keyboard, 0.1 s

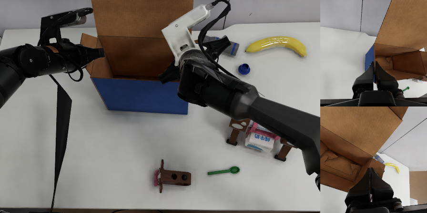R 41 608 396, 2 71 70, 87 -36 34, 0. L -209 624 408, 30 78 55, 95 -32 -7, 2. Camera 851, -5 92 40, 100 5 0

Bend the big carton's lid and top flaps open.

R> d3 f1 L> a1 f1 l3 x2
